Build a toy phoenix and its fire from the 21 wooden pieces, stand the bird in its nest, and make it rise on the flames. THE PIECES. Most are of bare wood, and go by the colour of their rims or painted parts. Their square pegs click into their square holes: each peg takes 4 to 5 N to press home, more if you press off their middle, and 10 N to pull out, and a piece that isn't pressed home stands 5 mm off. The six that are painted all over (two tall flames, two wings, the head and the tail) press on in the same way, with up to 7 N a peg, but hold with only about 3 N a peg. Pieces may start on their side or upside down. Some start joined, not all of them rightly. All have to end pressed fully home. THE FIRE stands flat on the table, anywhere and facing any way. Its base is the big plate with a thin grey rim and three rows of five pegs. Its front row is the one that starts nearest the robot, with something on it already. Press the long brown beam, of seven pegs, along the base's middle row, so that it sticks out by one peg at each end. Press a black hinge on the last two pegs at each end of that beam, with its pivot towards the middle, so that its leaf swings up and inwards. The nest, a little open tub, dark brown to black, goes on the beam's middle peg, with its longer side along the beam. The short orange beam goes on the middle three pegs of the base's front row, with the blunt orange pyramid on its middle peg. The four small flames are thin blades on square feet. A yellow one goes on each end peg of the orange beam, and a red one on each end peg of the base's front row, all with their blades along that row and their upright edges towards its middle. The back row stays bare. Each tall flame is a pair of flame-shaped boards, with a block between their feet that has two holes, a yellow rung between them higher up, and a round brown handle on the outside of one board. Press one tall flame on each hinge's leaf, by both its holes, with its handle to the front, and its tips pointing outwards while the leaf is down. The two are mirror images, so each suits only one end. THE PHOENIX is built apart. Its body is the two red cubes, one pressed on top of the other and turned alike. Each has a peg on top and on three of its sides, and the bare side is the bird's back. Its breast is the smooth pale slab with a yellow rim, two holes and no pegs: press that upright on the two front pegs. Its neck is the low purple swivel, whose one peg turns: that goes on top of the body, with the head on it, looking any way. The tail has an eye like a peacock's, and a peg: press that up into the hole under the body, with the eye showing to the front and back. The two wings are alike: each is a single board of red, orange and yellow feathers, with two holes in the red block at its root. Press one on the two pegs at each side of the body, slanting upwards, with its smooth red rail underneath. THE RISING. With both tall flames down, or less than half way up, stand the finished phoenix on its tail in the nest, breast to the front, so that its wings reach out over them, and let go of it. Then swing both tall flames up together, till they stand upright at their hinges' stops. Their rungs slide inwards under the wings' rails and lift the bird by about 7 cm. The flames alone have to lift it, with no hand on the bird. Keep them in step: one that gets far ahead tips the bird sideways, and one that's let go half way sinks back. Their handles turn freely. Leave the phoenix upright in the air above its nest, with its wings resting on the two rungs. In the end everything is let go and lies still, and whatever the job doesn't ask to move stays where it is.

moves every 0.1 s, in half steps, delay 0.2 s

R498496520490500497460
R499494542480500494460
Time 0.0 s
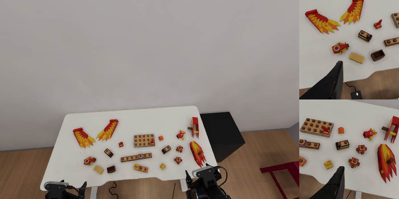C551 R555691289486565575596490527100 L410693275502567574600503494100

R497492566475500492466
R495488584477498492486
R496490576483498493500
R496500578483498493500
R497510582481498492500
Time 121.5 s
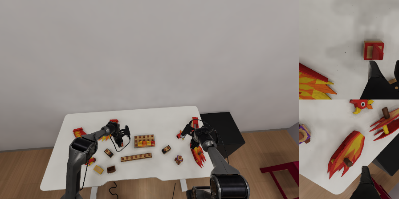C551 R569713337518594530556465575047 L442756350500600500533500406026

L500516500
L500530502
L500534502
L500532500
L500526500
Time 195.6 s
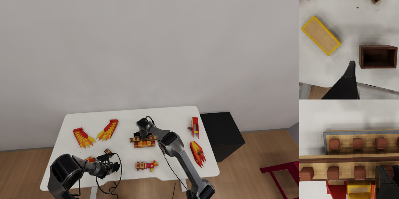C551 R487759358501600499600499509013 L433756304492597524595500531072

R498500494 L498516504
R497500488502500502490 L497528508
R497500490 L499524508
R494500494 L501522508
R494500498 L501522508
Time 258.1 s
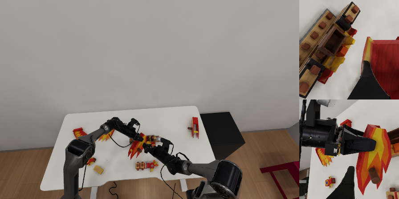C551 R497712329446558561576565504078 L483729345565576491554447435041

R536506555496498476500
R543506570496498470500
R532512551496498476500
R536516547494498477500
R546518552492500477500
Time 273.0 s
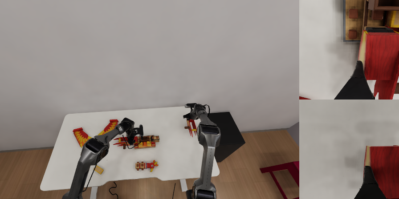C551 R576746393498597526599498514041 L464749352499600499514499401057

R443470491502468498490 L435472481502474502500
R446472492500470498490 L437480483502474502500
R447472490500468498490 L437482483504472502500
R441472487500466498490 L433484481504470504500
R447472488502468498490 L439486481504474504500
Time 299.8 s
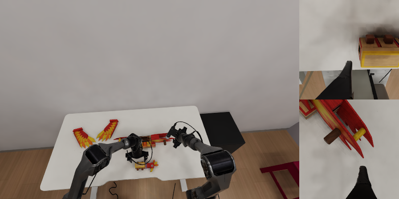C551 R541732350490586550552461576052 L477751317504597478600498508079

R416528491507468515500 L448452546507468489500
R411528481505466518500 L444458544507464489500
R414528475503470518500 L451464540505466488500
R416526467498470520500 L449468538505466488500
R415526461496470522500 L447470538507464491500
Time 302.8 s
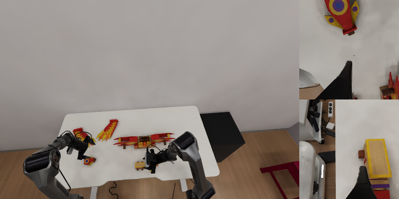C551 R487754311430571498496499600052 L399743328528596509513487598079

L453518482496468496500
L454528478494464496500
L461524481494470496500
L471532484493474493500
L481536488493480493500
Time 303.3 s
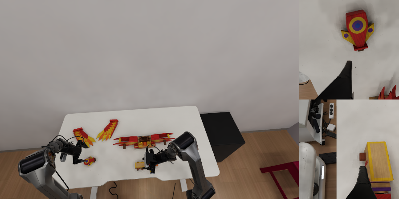C551 R486753311429571497496499600052 L388748322528595511490491599079

L487538489491482493500
L489532493493484493500
L490520499496488496500
L495516508500492498500
L497514512502494500500
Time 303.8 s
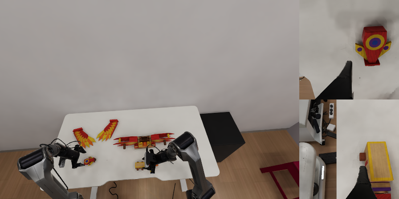C551 R486753311429571497496499600052 L386755318532595507481500598079

L499514514
L501514514
L503514514
L505514512
L505510512502500500500
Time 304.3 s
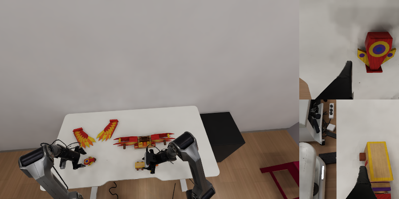C551 R486753311429571498496499600052 L386759318532595507478500597079

L505506510
L503500510
L503498512
L501498512
L501498512
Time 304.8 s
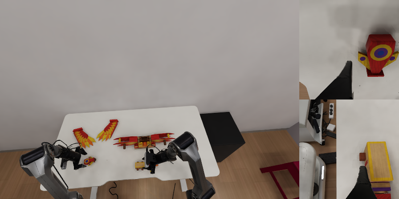C551 R486753311429571498496499600052 L386760318532594507478501597079

L501498510
L499498510
L497498508
L498498504
hold
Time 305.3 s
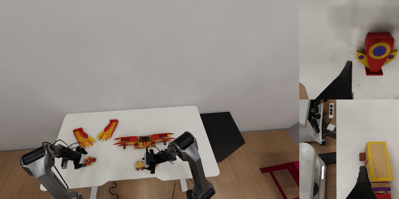C551 R486753311429571498496499600052 L387760319532594508478500597079

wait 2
R488510503 L506514500
R478518504 L512526499500498498500
R476520504 L516528499
R478518502 L516528495
R480516500 L515524493
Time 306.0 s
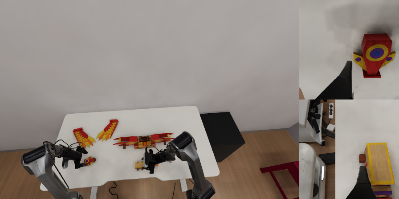C551 R484756311429571497497500600052 L387763321532594509477498597079

R482514501 L513522491
R484512501 L513520491
R488508501 L511516489
R488508499 L511516489
R488510499 L511516489
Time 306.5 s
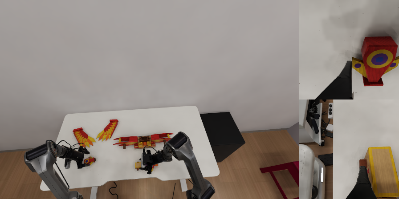C551 R481759312430571498497500600052 L389767321532594510477498597079

R488510499 L511516491
R490504499 L511512489
R492500499 L509508489
R496498500 L507504489
R496498500 L507504489
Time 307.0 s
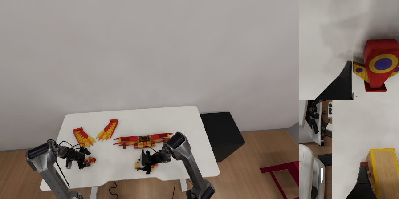C551 R479761311430571498497500600052 L389769321532594510477498597079

L507504489
L507504489
L507502491
L504502494
hold
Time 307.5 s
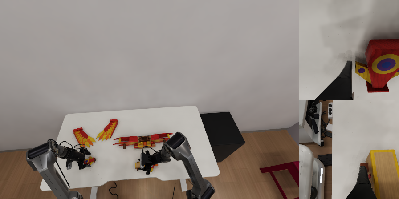C551 R479761311430571498496500600052 L390769320532594509477499597079

hold
hold
hold
R500500500500500500460 L500500500500500500460
R500500500500500500460 L500500500500500500460
R500500500500500500463 L500500500498500500460
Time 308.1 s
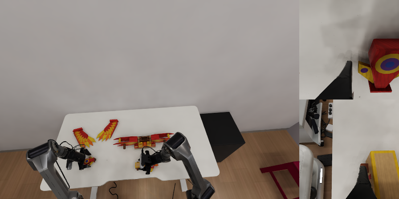C551 R479761311430571498496500600037 L390769320532594508477499597065

R500500500500500500470 L500500500500500500460
R500500500500500500470 L500500500500500500460
R500500500500500500470 L500500500500500500460
hold
hold
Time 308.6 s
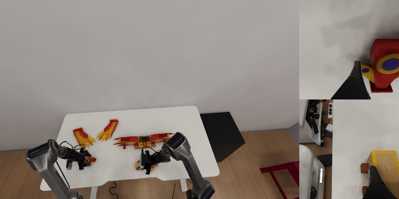C551 R479761311430571498496500600031 L390769320532594508477500597061

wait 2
R502480504 L500478504
R504458506 L499458508
R500432524512506501490 L513434509504502496490
R499416536522508502490 L529418512510504495490
R502426552528512498490 L557434511509510485490
R501442560529514492490 L578454508506512476490
R501460558525514490490 L582470507502512474490
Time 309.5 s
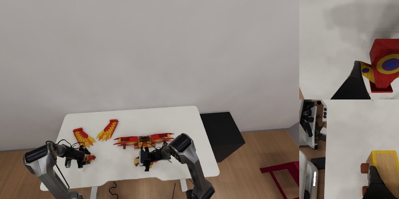C551 R477748317428569507499489599031 L394759322534593510479497598061

R501464564525516488490 L586474507504514474490
R496460572525518486490 L588476509504518474490
R496460570525518486490 L584478509504518476490
R494456574522522482490 L584476505504520480490
R494454576518526475490 L586474503505522484490
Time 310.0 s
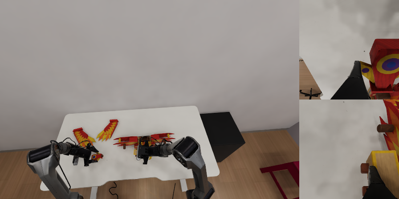C551 R477742330436572526507472596031 L410755323550586507490498599061

R496464556512522481490 L562478503505516488490
R483466533498520480490 L552478502503508492490
R471470514486518475490 L546476504
R453474488476510476490 L536478503
R441482461467500481490 L520484504
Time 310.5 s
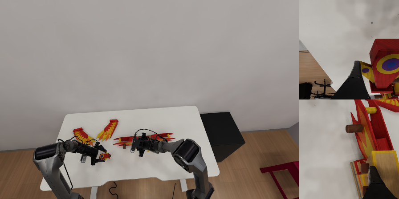C551 R473736340453579538515464592031 L423752323555583502501497600061

R450496450467494487490 L506488502
R448502444469492491490 L504490504
R444500445472488496490 L504490504
R438498443472486498490 L502490504
R457496456480488498490 L502492502
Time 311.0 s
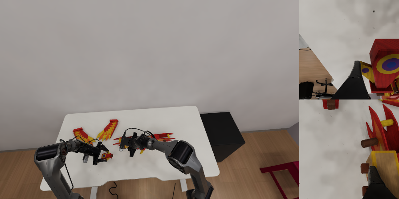C551 R461734333459589521511482598031 L425751323556583502501497600061

R461498465484490501490 L502496500
R462500471488490501490
R458502473490490501490
R462500473490492501490
R472498478492494501490
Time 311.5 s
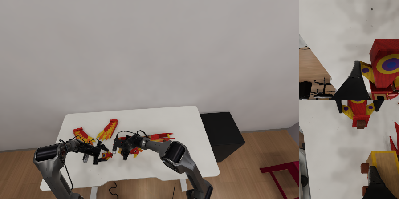C551 R451735326457590508504492600031 L426750323556583503500496600061

R479498486494496500490
R483498491
R483498493498498500490
R482500495
R484500495
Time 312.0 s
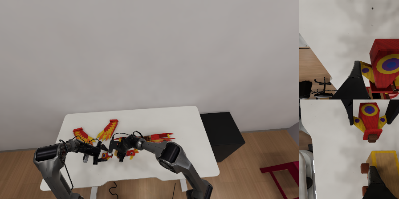C551 R446736323457590504500495600031 L426750323556583503500497600061

R484500497498498500490
R490498497
R496496498
R500494498
R500492496
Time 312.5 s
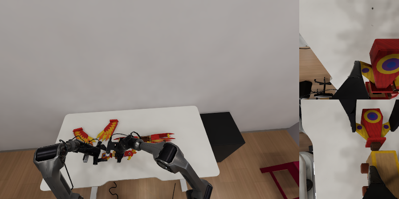C551 R443737323456590504500496600031 L426750323556583503500497600061

R500494498
R500494498
R500494500
R500496500
R500496502
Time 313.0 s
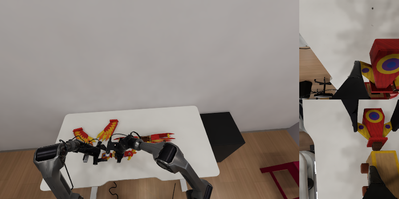C551 R443737322457590503499497600031 L426750323556583503500497600061

R500496502
R500496502
R500496502
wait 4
L508498501
L514498499
L518496499
L520498500
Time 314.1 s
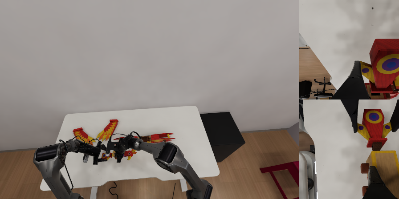C551 R443737322457590503499496600031 L426750323557582503500497600061

L512500501
L504502502
hold
hold
L502502502
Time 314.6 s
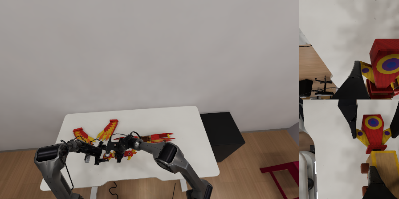C551 R443737322457590503499496600031 L429749322557582502500497600061

L504500502
L508498503
L510498503
L508500503
L504500502
hold
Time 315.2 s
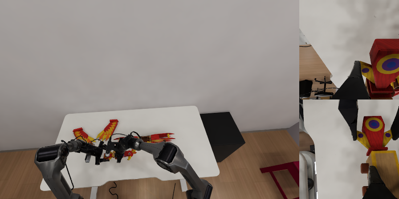C551 R443737322457590503499496600031 L430749323557582503500497600061

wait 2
R502510500 L516490495494502496490
R506518500500500496490 L533478491489504489490
R501514486496500498490 L528478506491500491490
R496512472492500499490 L520480520493498491490
R481494486498502506490 L519486508499500492490
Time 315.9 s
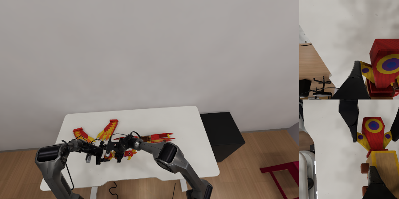C551 R443736323457590503499496600031 L431749323557582501498499600061

R468478497503504514490 L521492494505500492490
R471484508507504513490 L526490478509502491490
R474486520511504513490 L531488464511506487490
R485506507506502504490 L530484476505506486490
R498524494498500498490 L531476490501506484490
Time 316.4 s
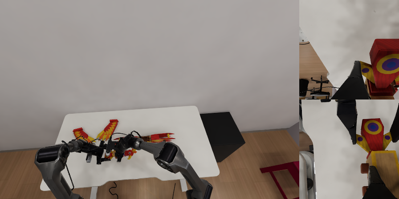C551 R443736323457590504499496600031 L431748323557582507496495600061

R490510495498504504490 L531480492493508485490
R480498498499506508490 L531482492489510487490
R474498500499508510490 L539474489487510483490
R470498500499508512490 L547470486488510477490
R472500498499506512490 L547470486492510477490
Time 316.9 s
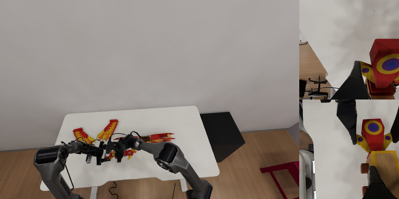C551 R443736323457590504498495600031 L431748323557582506495496600061

R474500498499506510490 L545472486494510479490
R472500496501506510490 L543472483494510479490
R472500496501506510490 L545474484494510479490
R478502496499504508490 L535480487495510484490
R482504495500504506490 L529484488495510488490
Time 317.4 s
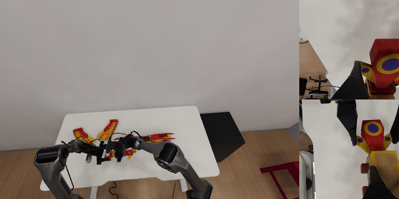C551 R443736323456590504499495600031 L432748323557582505496497600061

R484504495500504506490 L525488490497508490490
R486504495500504504490 L521492492497508492490
R490506495500502504490 L517494491498508494490
R492506495498502502490 L513498493498508496490
R494506494 L508500495500508498490
R496506494 L504502496500508500490
R496508494 L506502496500508500490
R496506496 L506502496500508500490
R494506496 L506502496500506500490
R494506496 L506500496500506498490
R494506496 L506500496500506498490
R496506496 L504500496500506498490
R496504496 L506500496
R496504498 L506500498
R496502500 L506498498
L504498498
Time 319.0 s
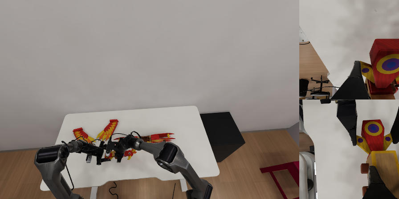C551 R443736323456590503500496600031 L432748323557582504497497600061

L504498498
L504498498
L504498498
L504498498
L504498498
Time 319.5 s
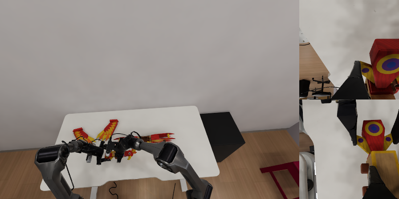C551 R443736323456590503500496600031 L432748323557582504498496600061

L504496498
L504496498
L504498498
R500500502 L502496500498500500514
R500502504 L502496504500500500514
R502502504 L502496506500500500512
R510500505 L485504515504496506500
R512500505 L463490517505494510500
R514500505 L449474516505494510500
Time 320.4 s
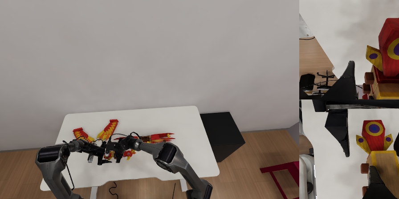C551 R441737323454589504501496600031 L435746321561579500502498600074

R514500505 L428458516509490513500
R514500503 L412452519513488517500
R514500503 L426468518513488517500
R512500503 L418498526518492528500
R510498501 L407524535525494538500
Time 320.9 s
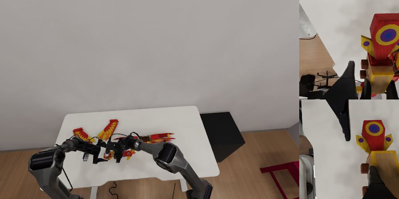C551 R441737323454589504500496600031 L428737322560580503501495600074

R521486508492512499490 L392540544530496547500
R533474515486522501490 L384548549534498553500
R529478514488522501490 L409536535525498540500
R533476515484528503490 L407538531523500542500
R541478513478534502490 L401542532522504546500
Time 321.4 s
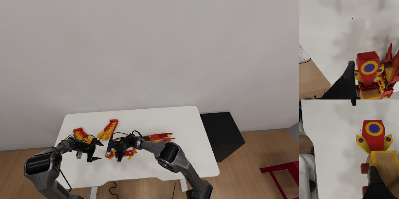C551 R446734325455589503507500600031 L415742327543589514507481598074

R549476512474540502490 L389546535524506552500
R551474512472544504490 L383544539526508554500
R551478512472546504490 L381538539526510554500
R549482510472544504490 L383534539524512556500
R548484508470544502490 L385528537524512556500
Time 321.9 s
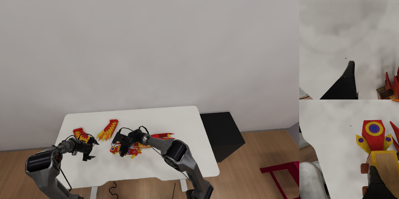C551 R454728329454589502532514594031 L402748332522595523521472594074

R548486506470544502490 L387524537524514556500
R548488504470544502490 L389516539524516556500
R548490504470544502490 L391512537522514556500
R546492502470542502490 L393508538520514554500
R544494500468542501490 L397504538520516554500
